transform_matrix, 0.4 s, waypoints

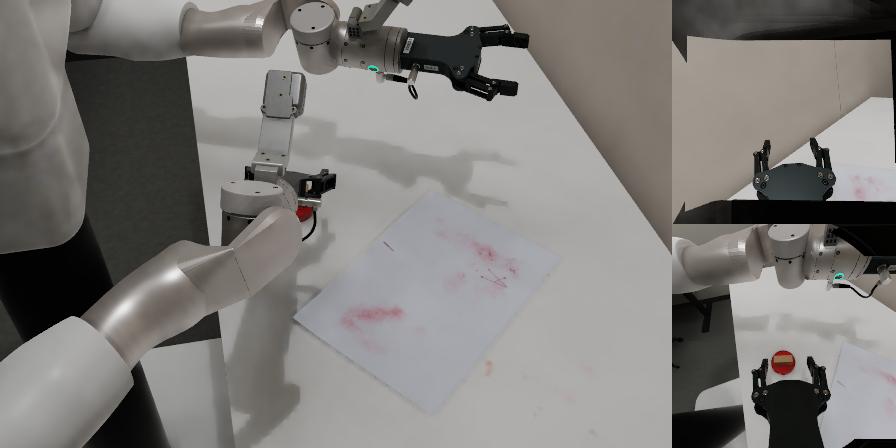R 310 31 91, 27 82 -51, 95 -32 0, 72. L 590 47 209, 87 -49 6, -47 -85 -23, 72. Camera 221 -674 724, 14 69 -71, 98 -20 0
right matrix: 0.161 0.949 0.272 0.310 0.479 -0.315 0.819 0.031 0.863 -0.001 -0.505 0.091; gripper: 0.072
left matrix: -0.168 -0.466 0.869 0.590 -0.170 -0.854 -0.491 0.047 0.971 -0.230 0.064 0.209; gripper: 0.072

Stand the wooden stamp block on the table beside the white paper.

right matrix: 0.156 0.949 0.274 0.307 0.480 -0.315 0.819 0.061 0.863 0.003 -0.505 0.035; gripper: 0.062
